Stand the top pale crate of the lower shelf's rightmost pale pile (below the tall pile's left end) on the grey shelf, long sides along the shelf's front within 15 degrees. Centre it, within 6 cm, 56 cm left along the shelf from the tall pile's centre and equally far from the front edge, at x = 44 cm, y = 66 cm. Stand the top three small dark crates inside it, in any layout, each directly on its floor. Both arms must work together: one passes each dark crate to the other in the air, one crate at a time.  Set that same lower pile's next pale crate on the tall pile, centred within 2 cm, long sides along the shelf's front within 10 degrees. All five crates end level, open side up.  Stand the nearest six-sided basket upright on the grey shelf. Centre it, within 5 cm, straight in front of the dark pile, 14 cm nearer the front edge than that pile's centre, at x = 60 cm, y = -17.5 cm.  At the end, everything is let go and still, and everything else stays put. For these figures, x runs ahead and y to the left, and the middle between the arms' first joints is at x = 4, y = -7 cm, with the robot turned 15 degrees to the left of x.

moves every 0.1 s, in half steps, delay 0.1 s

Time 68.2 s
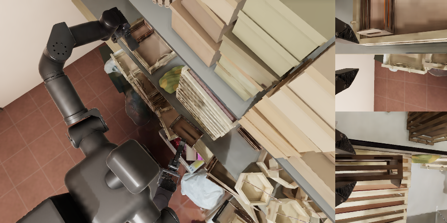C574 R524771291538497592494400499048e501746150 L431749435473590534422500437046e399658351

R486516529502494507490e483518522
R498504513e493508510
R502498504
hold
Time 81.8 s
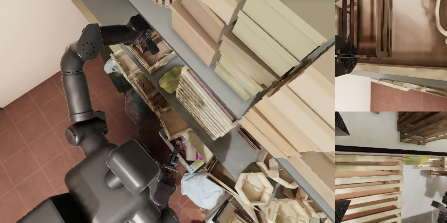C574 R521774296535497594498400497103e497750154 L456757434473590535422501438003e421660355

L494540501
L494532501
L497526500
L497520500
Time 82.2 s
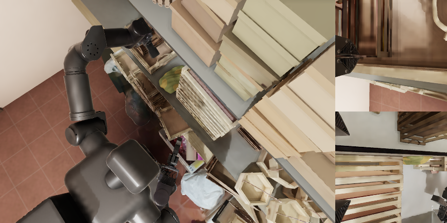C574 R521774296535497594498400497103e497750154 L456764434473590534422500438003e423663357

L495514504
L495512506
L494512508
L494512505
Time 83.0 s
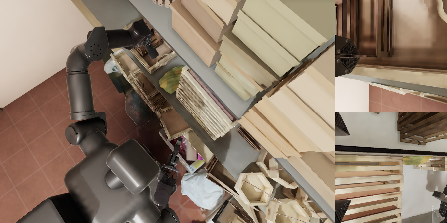C574 R521774296535497594498400497103e497750154 L455769436473590534422500438003e423666358

hold
hold
L499500502500500500515
L497500500500500500515
L497500500500500500512
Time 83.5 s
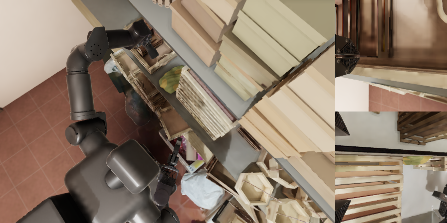C574 R521774296535497594498400497103e497750154 L455769436473590534422500438008e423666358

L500500500500500500505
hold
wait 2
L500470500
L500440500
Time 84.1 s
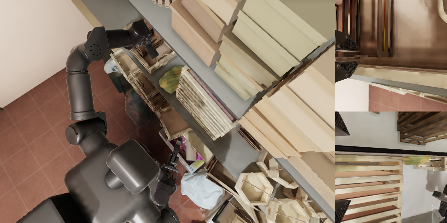C574 R521774296535497594498400497103e497750154 L455768436473590534422500438016e422665357

L486426465501500498531
L471430428501500498530
L467432408500500497523
L470428410501500496508
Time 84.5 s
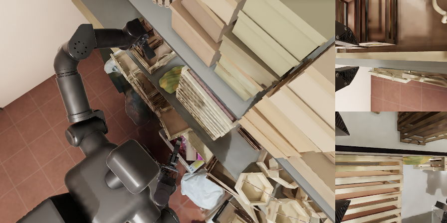C574 R521774296535497594498400497103e497750154 L450756426472590534422499437041e414657353

L484452448
L499478484
L498496499
hold
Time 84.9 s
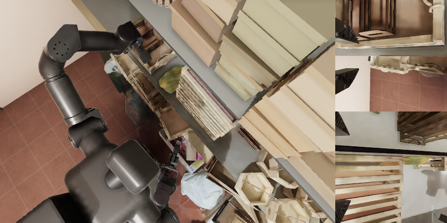C574 R521774296535497594498400497103e497750154 L448748417473590534422501437045e405650348

hold
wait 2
R536488492496506495500e509496494
R621450469491522486500e536484482
R707390438488540473500e564468471
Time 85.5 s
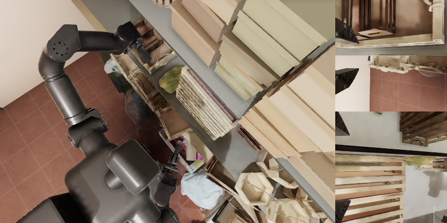C574 R527773294538499592496400500103e499749153 L447749417473590534422501437045e405650348

R731336419493546470500e580456467
R690320421500540473500e574454471
R612364444502526481500e552466481
R542434477502510491500e522484491
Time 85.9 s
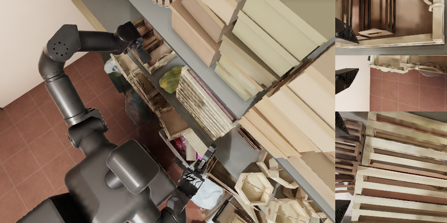C574 R567745280563494578481402509103e512742148 L447749417473590534422501437045e405650348

R508482496
hold
hold
hold
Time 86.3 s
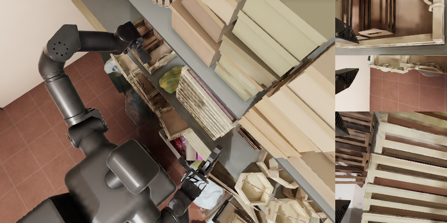C574 R570740278564493576479403509103e514741147 L447749417473590534422501437045e405650348

R510496500500504500500e501504506
R540488500500512503500e505520524
R577474501504524505500e511538548
R601456499508534509500e520550573
R604444501513536512500e527552590
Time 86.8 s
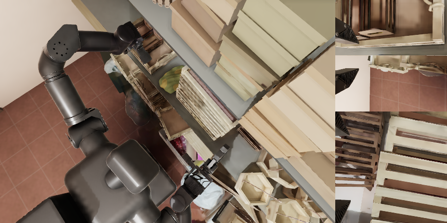C574 R580738278574495568484402511103e515745153 L447749417473590534422501437045e405650348

R592438507516532515500e531546598
R574440511518526516500e532534597
R552448514516518515500e529522582
R530464513511510508500e520510553
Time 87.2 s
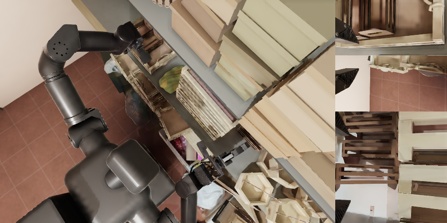C574 R597728278586500550497400504103e520753171 L447749417473590534422501437045e405650348

R512480507506504502500e510504523
R503496502
hold
hold
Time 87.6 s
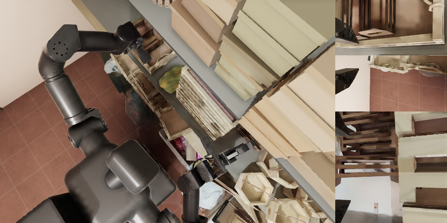C574 R600725279588500548500400500103e523755177 L447749417473590534422501437045e405650348

hold
R509502504500500500460
R518502509500500500460
R524500511500500500461
R524496508500500500476
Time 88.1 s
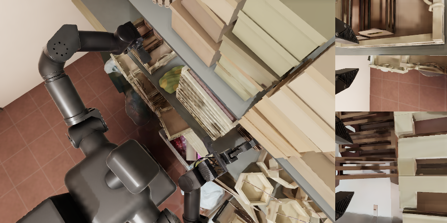C574 R602725281588500548500400500074e524754177 L447749417473590534422501437045e405650348

R521496506500500500492
R518496506
R517498508
R512498504
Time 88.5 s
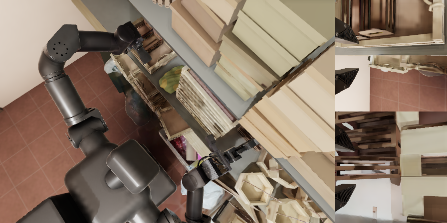C574 R606725282588500548500400500059e526754179 L447749417473590534422501437045e405650348

R509498504
R511500506
R511498506
R512498504
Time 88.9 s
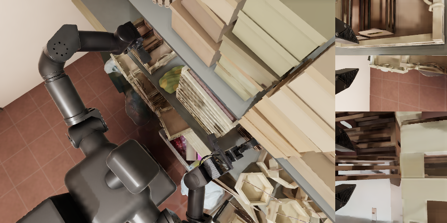C574 R608725283588500548500400500059e527754180 L447749417473590534422501437045e405650348

R509498504
R509498504
R508498503
R508498503
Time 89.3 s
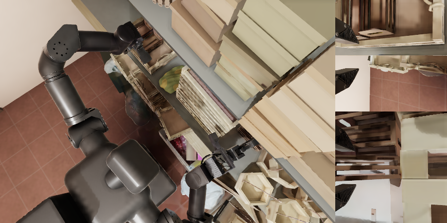C574 R610725284588500548500400500059e527754181 L447749417473590534422501437045e405650348

R509500504
R509500504
R508498503
R508498503
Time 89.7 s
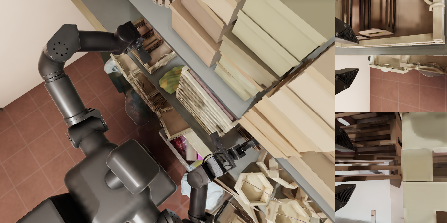C574 R611725285588500548500400500059e528753182 L447749417473590534422501437045e405650348

R509498504
R509498504
R508498503
R504498501
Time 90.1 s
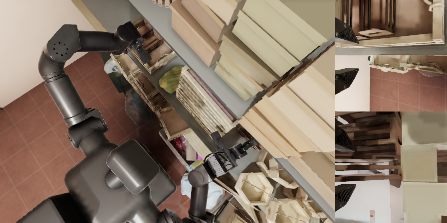C574 R613725286588500548500400500059e529753183 L447749417473590534422501437045e405650348

hold
hold
hold
R502500501500500500460
R500500500500500500460
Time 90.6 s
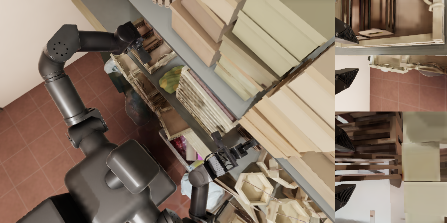C574 R613725286588500548500400500055e529753183 L447749417473590534422501437045e405650348

R500500500500500500460
R500500500500500500460
R500500500500500500460
R500500500500500500460
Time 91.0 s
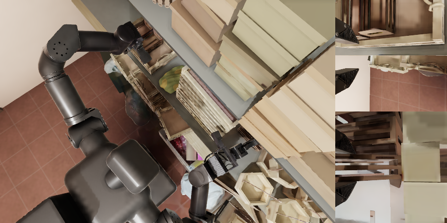C574 R613725286588500548500400500048e529753183 L447749417473590534422501437045e405650348

R500494500
R500490500
R500482500
R500476500
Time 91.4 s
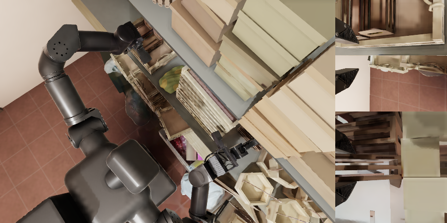C574 R613725286588501548501400500048e529753183 L447749417473590534422501437045e405650348

R498478496
R493484492
R486484485
R481484478
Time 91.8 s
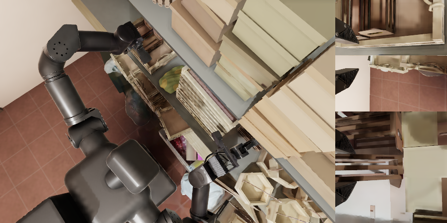C574 R612721285588500548501400500048e530753183 L447749417473590534422501437045e405650348

R469472464
R461464453
R449452441
R441446435
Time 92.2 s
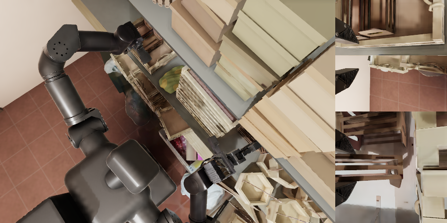C574 R605715277588501548501400500048e529751177 L447749417473590534422501437045e405650348

R438444433
R441448435
R466470462
R488490489
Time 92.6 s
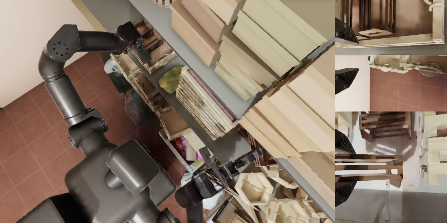C574 R594705265588500548500400500048e528748168 L447749417473590534422501437045e405650348

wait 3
R498502499e496500495
R496512495498500499490e491498486
R493524492497498498490e482494471
R490540490495496496490e474490458
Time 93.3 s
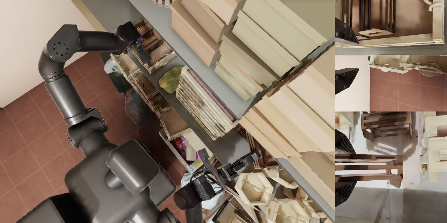C574 R593705264588499548499400500048e527748165 L447749417473590534422501437045e405650348

R486550485494496498490e467486448
R482560481493496500490e462480441
R476564479492494497490e459472434
R468570476491492498490e459462429
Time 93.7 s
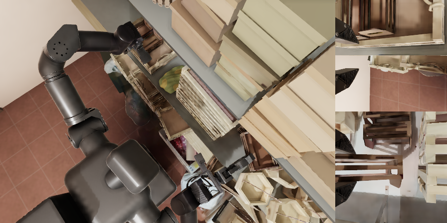C574 R590714261586498551496400503048e520744155 L447749417473590534422501437045e405650348

R460574473492492501490e459452429
R453572472493490500490e462446431
R446572472494488501490e465438434
R441568468495488504490e470434440
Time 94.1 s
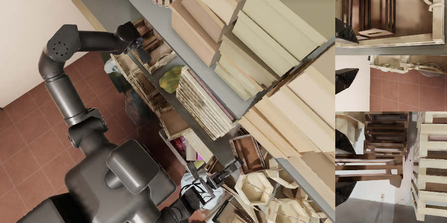C574 R582726257582497557493400506048e513735142 L447749417473590534422501437045e405650348

R440562467495488504490e477432448
R438554469496490505490e485434456
R438550469498490506490e492436464
R440542473498490506490e494440471
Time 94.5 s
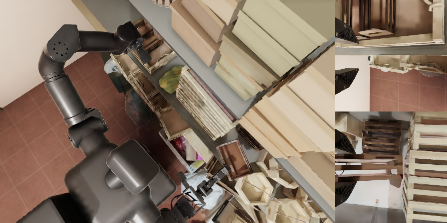C574 R570736251577499563493400506048e509722132 L447749417473590534422501437045e405650348

R445534473498492506490e500446477
R452526477500492507490e503452482
R459522481500494507490e504460488
R470514487e503474492
